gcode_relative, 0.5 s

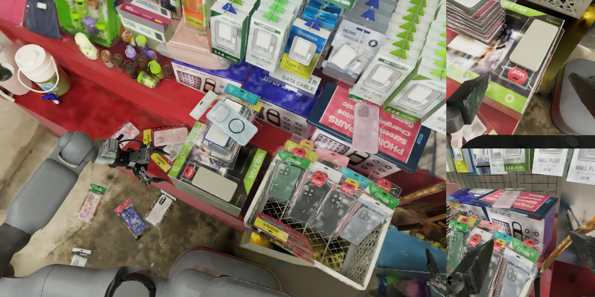R 304 -452 600, 89 37 -27, 39 -92 2, 88. L 347 318 377, 21 -74 -64, -96 -29 2, 88. Camera 137 60 1392, 31 9 -95, 29 -96 0

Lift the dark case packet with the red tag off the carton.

T2 G91 G1 X17.8 Y-40.7 Z-34.2 A5.5 B1.0 C-15.6 S88.2
